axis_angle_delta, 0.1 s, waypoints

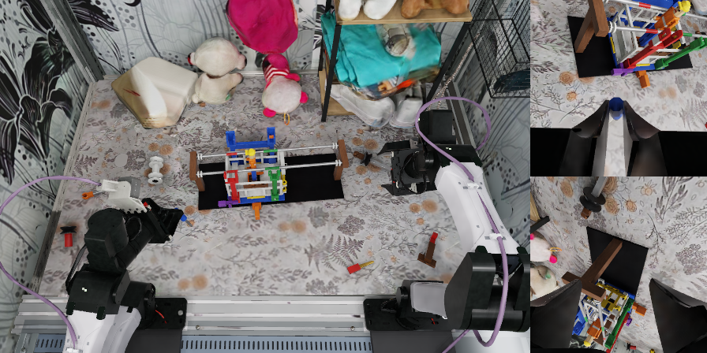R 309 -271 153, 46 5 -89, -88 -11 -46, 71. L 192 221 176, 86 -35 -36, -17 -87 46, 13. Camera -157 -10 963, 49 3 -87, 1 -100 -3

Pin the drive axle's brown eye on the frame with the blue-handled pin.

right position: 3.9 -1.9 -3.7; rotation: 0.37 0.53 -0.76 26.1; gripper: 7.1
left position: 0.4 -1.5 5.2; rotation: 0.31 -0.76 -0.57 26.9; gripper: 0.0
